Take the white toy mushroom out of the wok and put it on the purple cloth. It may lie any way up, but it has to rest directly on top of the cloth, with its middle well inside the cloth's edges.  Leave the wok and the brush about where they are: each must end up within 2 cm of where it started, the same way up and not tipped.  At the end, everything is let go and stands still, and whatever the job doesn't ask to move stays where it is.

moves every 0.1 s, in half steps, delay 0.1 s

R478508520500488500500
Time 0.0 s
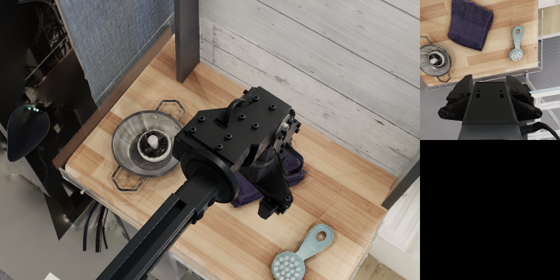C566 R509650299496600498431499573056

R456514540500476500500
R445518551500472500491
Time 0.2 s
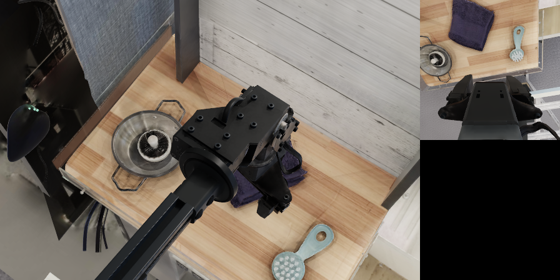C566 R508650301497600498430499571056

R439524554500470502491
R439526554498470500495
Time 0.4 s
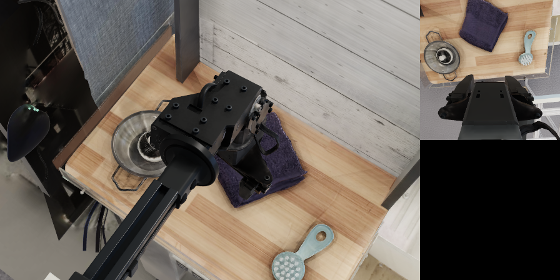C566 R503652305498600499424499565050

R455518538498478500500
R455522536498478502494
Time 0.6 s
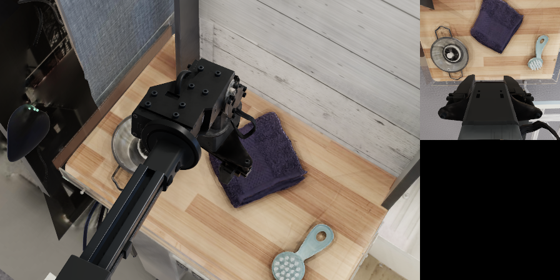C566 R498654309497600497419499558048

R450526547500474500494
R443530554500472500500
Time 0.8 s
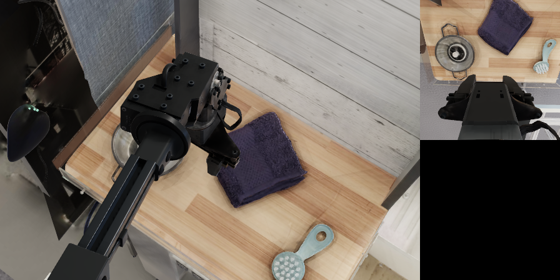C566 R494656312498600497415500553044

R455520538500480502500
R459526534500474500500
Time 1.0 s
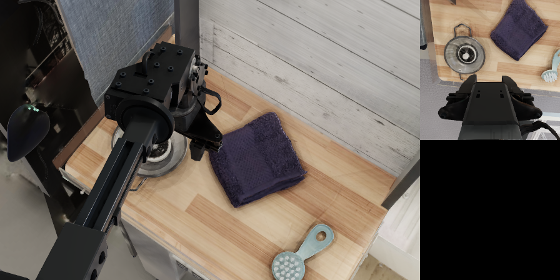C566 R490659317498600497411500546042

R458532540502468500500
R459532534500472500500
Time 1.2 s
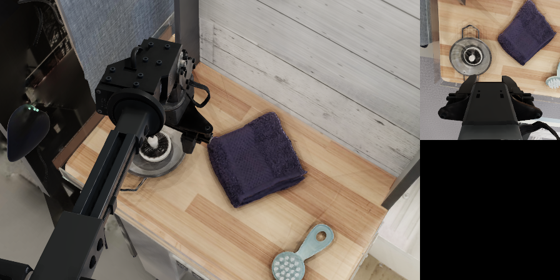C566 R487661320499600498408500540042

R468532525498482500500
R472530523498486500500
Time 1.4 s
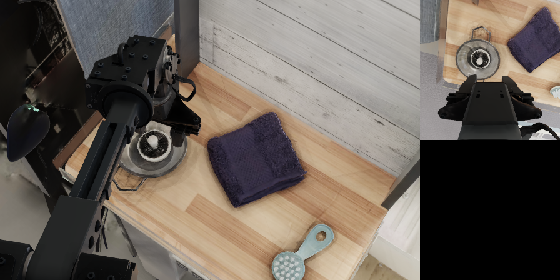C566 R484664322499600498406500533042

R480522518498490502500
R483522514500494502500
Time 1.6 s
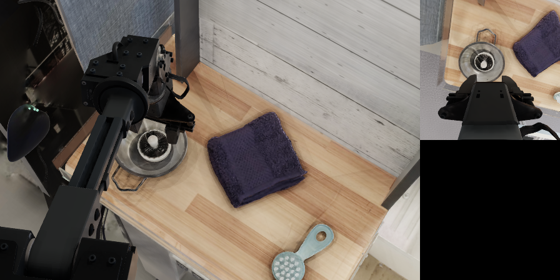C566 R482667324499600498405500530042

R487522513
R489522509
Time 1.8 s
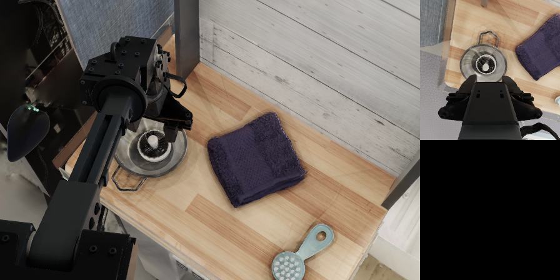C566 R482668325500600499404500529042

R490516505
R492516503
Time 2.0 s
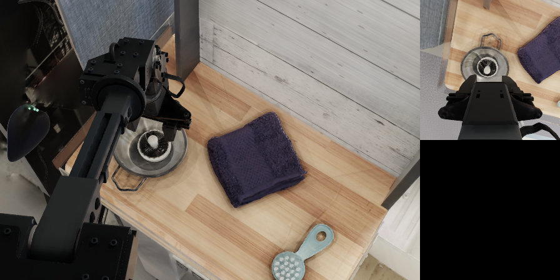C566 R482670326500600499404500528042

R492516503
R492520501
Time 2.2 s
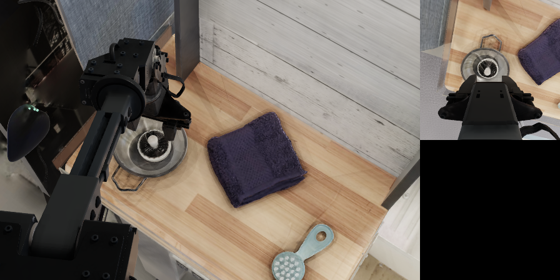C566 R482670327500600500404500528042

R492520501
R492520499
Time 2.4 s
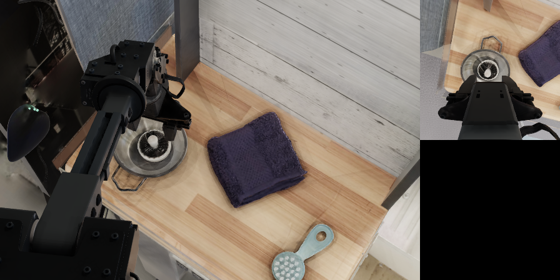C566 R482672327500600500404500528042

R492514499
R492508499
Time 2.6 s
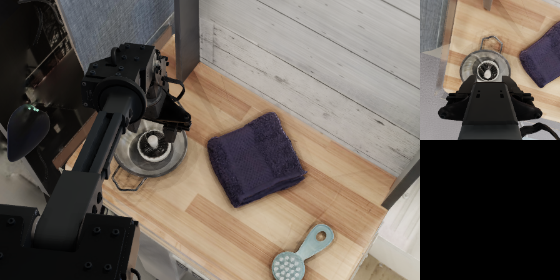C566 R481673327500600500404500528042

R494506499
R492506501
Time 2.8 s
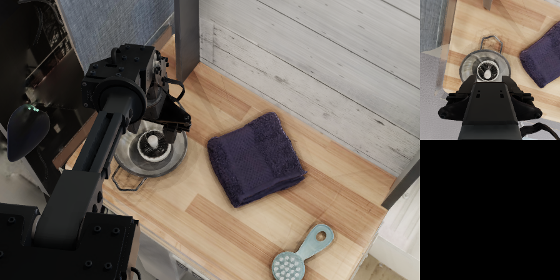C566 R481673327500600500404500528042

R492506501
R492506501
R494504501
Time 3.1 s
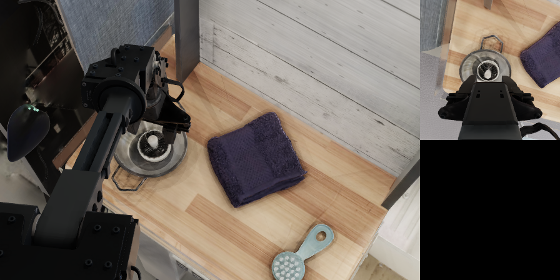C566 R481673327500600500404500528042

hold
hold
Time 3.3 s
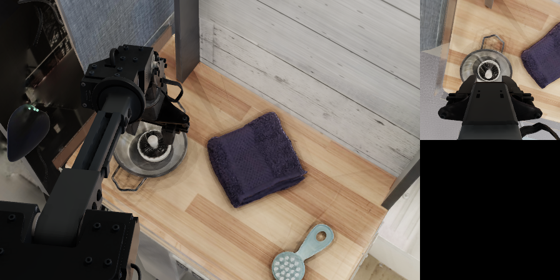C566 R481674327500600499404500527042

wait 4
R500512498
R498520498
R498524496
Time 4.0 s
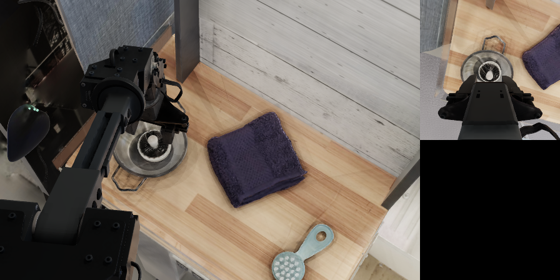C566 R481675327500600500404500527042

R500516496
R500512496
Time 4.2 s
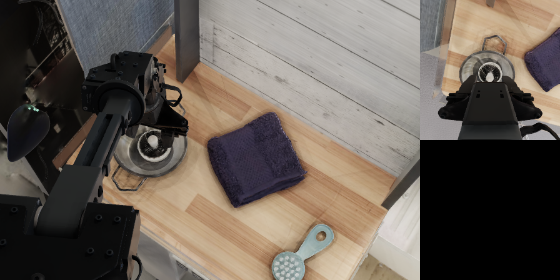C566 R480677327500600500404500527042

R500512498
R500518496
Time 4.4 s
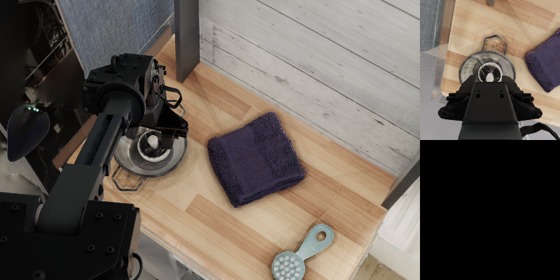C566 R480678327500600500404500527042

R500518496
R500516496
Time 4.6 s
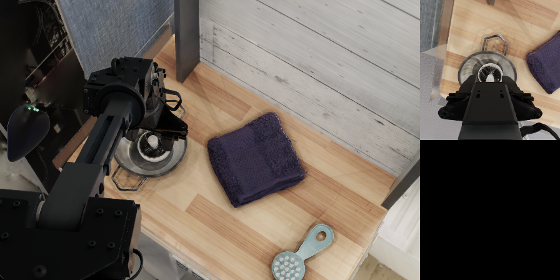C566 R480680327500600500404500527042

R500510498
R500506500498500500460
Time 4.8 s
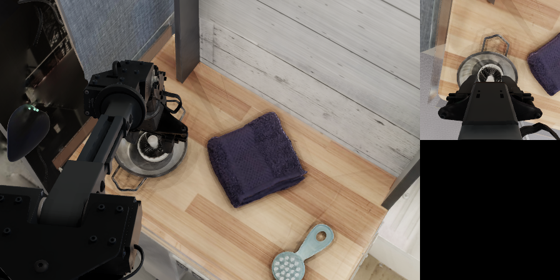C566 R480681327500600499404500527042

R502504498498500500460
R500500500500500500472
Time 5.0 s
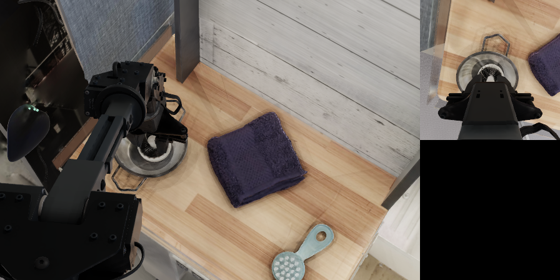C566 R480682326499600499404500527020

R500498500500500500488
R500498500500500500488
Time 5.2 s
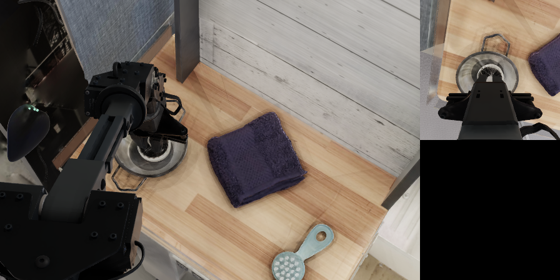C566 R480682326499600499404500527012

R500498500500500500488
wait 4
R500480500
R500460500
R506434499
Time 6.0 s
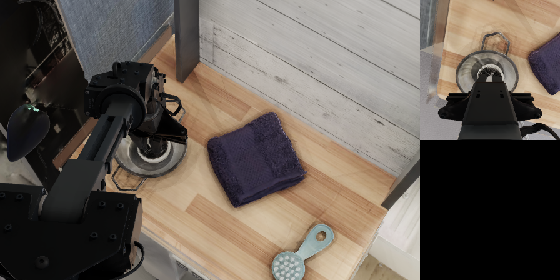C566 R480681325499600497404500527012

R514414505
R513440507506500497490
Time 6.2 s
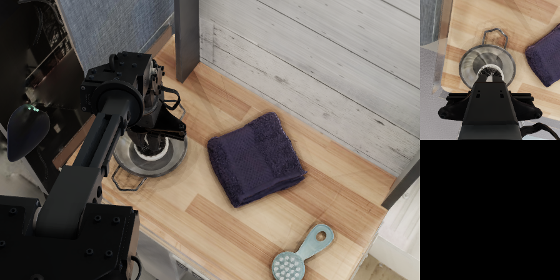C566 R480674325499600495404500527012

R509476505
R506494501
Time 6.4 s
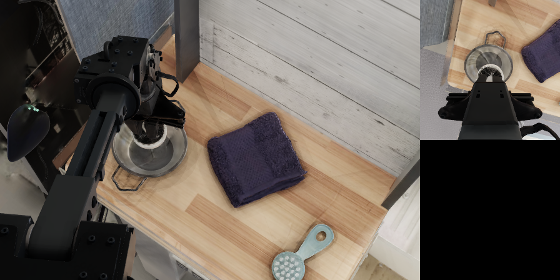C566 R480669326499600498404499527012

R506496501
R506496501
R506498499
R504498500
R504496502
R504498502
hold
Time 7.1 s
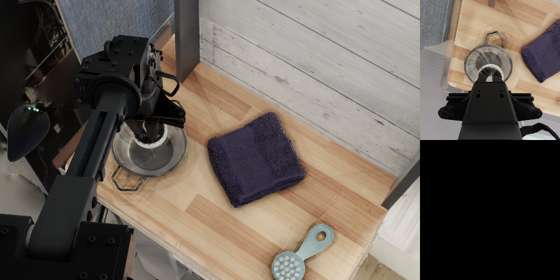C566 R480669326499600498404499527012

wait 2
R528496497
R556494493
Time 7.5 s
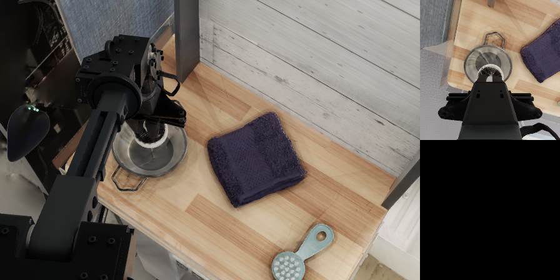C566 R481669326499600498403499526012

R574496493
R580498493
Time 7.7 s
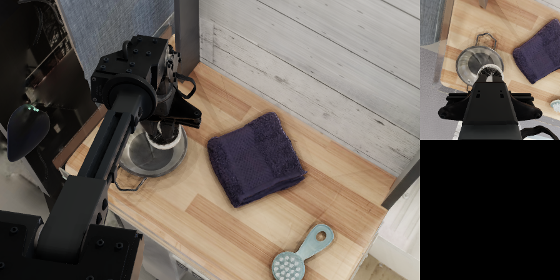C566 R486668325499600498403499525012

R577502491
R575510491
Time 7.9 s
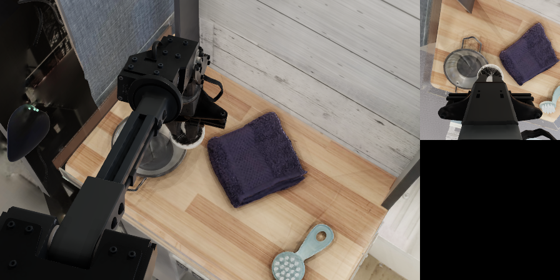C566 R494667325499600499403499525012

R577520489
R554518493
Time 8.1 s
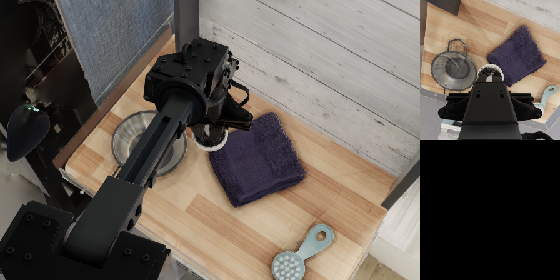C566 R501668324499600499403499525012

R542518494
R538524496
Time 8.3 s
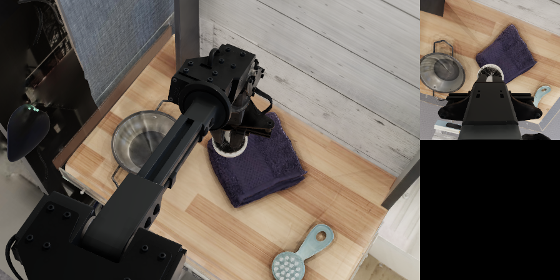C566 R506669323499600498404499526012

R534528497
R528530497
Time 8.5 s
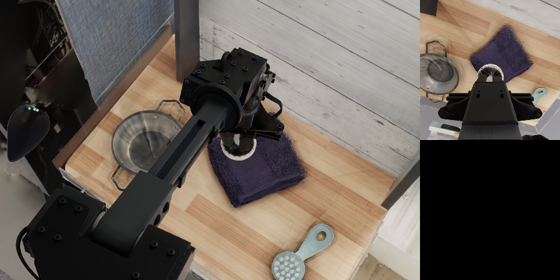C566 R509671322499600498403499526012

R516520501
R510520499
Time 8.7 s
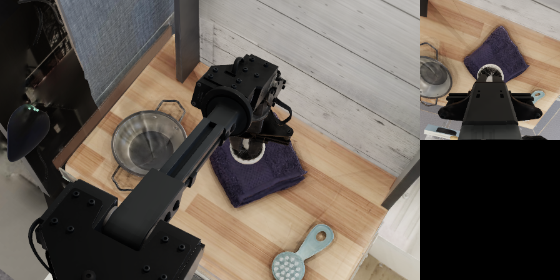C566 R511673322499600498404499527012

R508522501
R508522501
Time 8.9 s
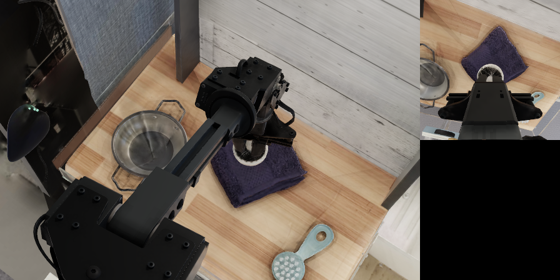C566 R512675322499600498404500527012

R504518498
R502516500
